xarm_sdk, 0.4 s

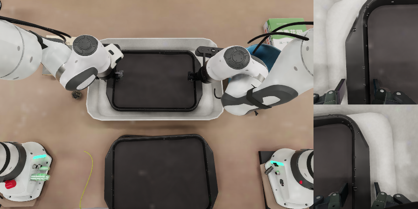R 370 -176 27, 24 10 -96, 1 -99 -10, 51. L 366 221 19, 13 1 -99, 1 -100 -1, 51. Camera 1 3 860, 28 1 -96, 2 -100 0
right.set_servo_cartesian([370.2, -176.0, 27.0, -173.8, -13.9, -0.7])
right.set_gripper_position(497)
left.set_servo_cartesian([366.0, 220.5, 19.2, -179.6, -7.6, 0.4])
left.set_gripper_position(499)

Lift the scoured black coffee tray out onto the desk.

right.set_servo_cartesian([371.4, -175.3, 26.1, -174.0, -13.6, -0.6])
right.set_gripper_position(0)
left.set_servo_cartesian([365.3, 221.5, 21.6, -179.8, -7.7, 0.4])
left.set_gripper_position(2)
